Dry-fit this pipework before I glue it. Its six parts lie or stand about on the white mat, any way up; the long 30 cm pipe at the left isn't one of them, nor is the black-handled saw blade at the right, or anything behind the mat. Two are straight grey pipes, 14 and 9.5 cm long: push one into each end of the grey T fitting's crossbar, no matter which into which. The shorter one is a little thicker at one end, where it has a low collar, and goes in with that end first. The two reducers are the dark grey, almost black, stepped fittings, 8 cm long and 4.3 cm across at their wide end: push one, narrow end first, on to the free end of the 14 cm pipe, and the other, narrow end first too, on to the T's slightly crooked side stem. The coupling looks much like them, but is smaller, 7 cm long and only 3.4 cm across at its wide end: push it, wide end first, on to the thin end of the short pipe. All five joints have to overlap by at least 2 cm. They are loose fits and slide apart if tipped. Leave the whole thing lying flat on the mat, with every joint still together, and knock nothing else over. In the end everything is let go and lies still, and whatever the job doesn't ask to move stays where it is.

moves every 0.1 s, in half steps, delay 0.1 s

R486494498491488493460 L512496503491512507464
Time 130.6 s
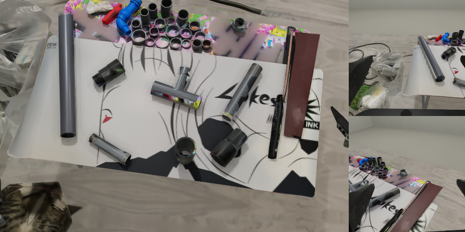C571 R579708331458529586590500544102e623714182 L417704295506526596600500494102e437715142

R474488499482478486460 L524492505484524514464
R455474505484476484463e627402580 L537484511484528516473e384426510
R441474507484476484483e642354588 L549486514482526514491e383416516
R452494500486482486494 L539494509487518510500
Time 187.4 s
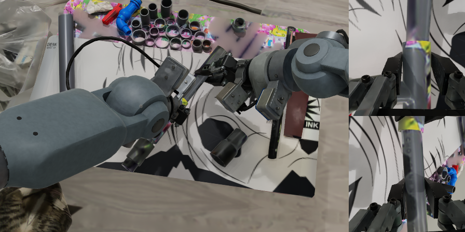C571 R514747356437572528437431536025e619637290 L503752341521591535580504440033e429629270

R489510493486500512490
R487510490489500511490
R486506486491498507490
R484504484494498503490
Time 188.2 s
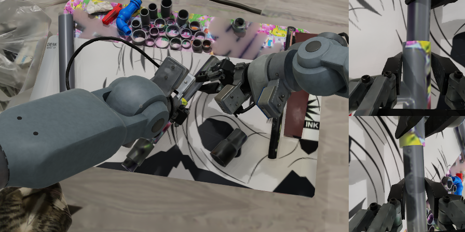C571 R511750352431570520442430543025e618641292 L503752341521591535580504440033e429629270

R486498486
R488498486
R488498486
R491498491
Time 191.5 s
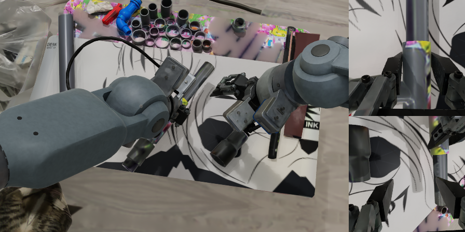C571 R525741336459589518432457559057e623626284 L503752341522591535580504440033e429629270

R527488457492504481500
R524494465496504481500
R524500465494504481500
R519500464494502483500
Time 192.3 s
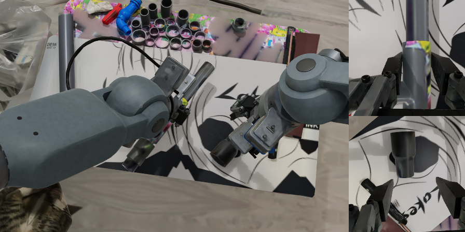C571 R535740323482597513428478566057e618618283 L503752341522591535580504440033e429629270

R503516494499502494500
R503516492
R503516494499500494500
R502516496499500494500
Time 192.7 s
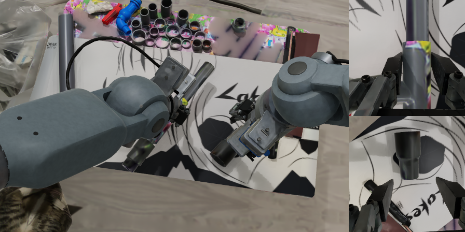C571 R535743323485598512428480566057e616618285 L503752341522591535580504440033e429629270

R500510496
R502504498
hold
hold
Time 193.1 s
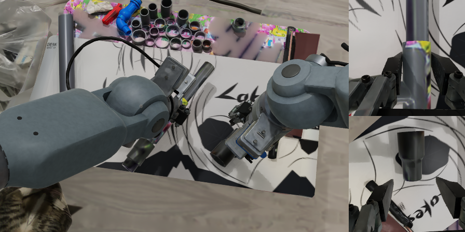C571 R536745322486598512427482566057e614619286 L503752341522591535580504440033e429629270

hold
R498524504
R497546508
R497558506
R497556506
R496544503
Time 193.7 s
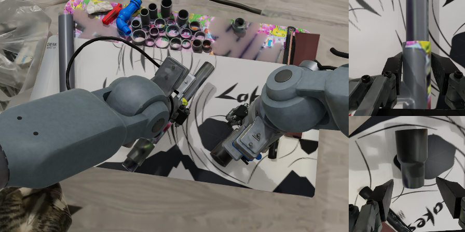C571 R535753323486598512428482566057e611622290 L503752341522591535580504440033e429629270

R498536504
R498522504
R500516502
R498506502500500498460
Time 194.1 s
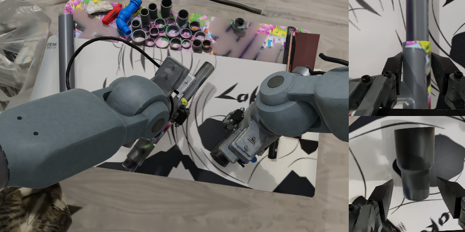C571 R534759324487598512428482567057e609626293 L503752341522591535580504440033e429629270

R500502502500500498460
R500500502500500500460
R500500502500500500467
R498500500500500500467
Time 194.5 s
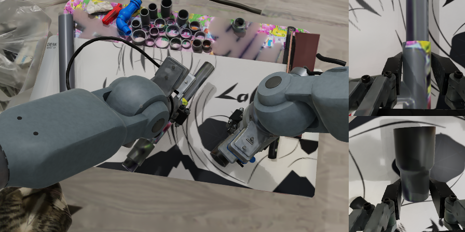C571 R534760324487599512427483567034e608626293 L503752341522591535580504440033e429629270

R498500500500500500467
R498486500
R498472500
R498444502
R498426502
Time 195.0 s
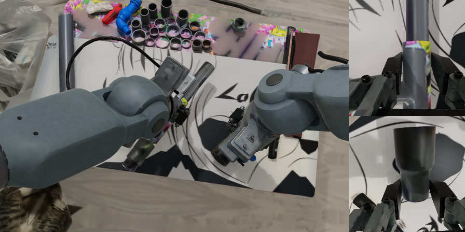C571 R535755324488599511428484567034e609624292 L503752341522591535580504440033e429629270

R496448503
R496478503
R498498498
hold
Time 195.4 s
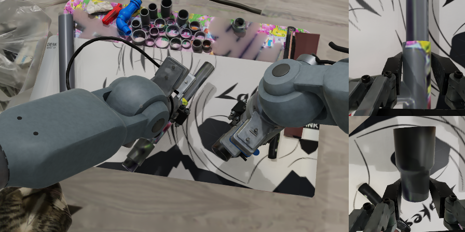C571 R534749324488599512427483567034e611620289 L503752341522591535580504440033e429629270

hold
R500494502503486494490
R500488502507472489490
R499482508510466485490
R501482506510466485490
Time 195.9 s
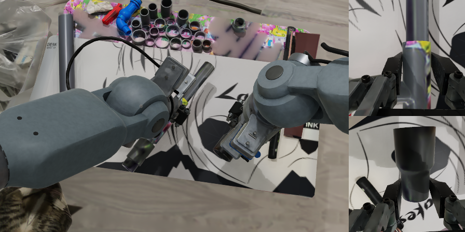C571 R534747325491599513419485556034e608618289 L503752341522591535580504440033e429629270

R501482510510466485490
R501480510510466485490
R498478514510464485490
R498478516510464485490
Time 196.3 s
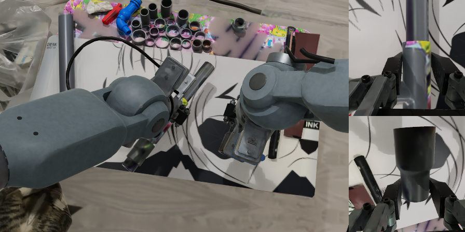C571 R534743326497598519406491533034e601612289 L503752341522591535580504440033e429629270

R500478518510466485490
R500478520510466485490
R499478522510466485490
R499478522510466485490
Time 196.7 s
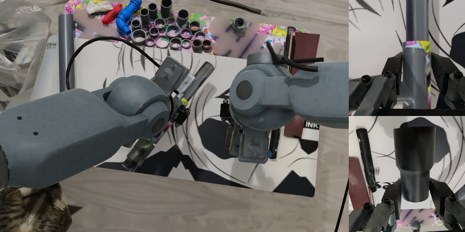C571 R533739331502597526400501505034e595607288 L503752341522591535580504440033e429629270

R499478524510466485490
R499478526512466485490
R497478528512466485490
R497480526510466487490
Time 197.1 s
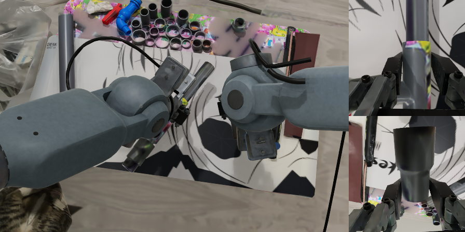C571 R533735335505594533402511483034e592603287 L503752341522591535580504440033e429629270

R497482528510466487490
R499484528510466485490
R497486528510466485490
R496486530510466487490e500496498
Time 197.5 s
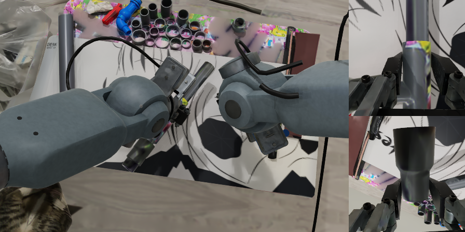C571 R532731341505591541411523460034e589601286 L503752341522591535580504440033e429629270

R498488530510466487490e504500498
R498490530510466487490
R499494528510466487490
R499496528510466487490
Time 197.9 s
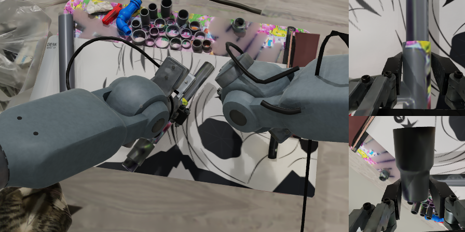C571 R531729347502587549427534441034e589600285 L503752341522591535580504440033e429629270

R499498528510466487490
R500500530510468487490
R500504530510468485490
R498506530510466485490
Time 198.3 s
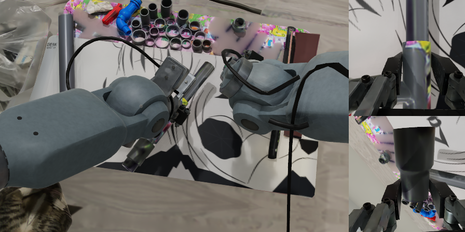C571 R530728354497583555447545428034e589600285 L503752341522591535580504440033e429629270

R499510528510466487490
R501512528510468487490
R501516526510468485490
R499518528510466485490
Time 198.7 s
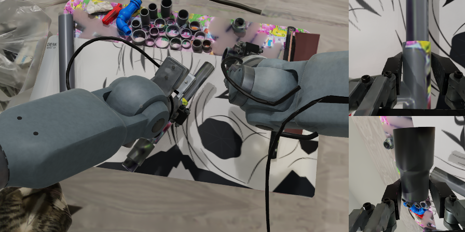C571 R529730360489579561474557422034e587601286 L503752341522591535580504440033e429629270

R499520526510466487490
R501520526512468487490
R501524522512468485490
R499526522510468485490e496520516
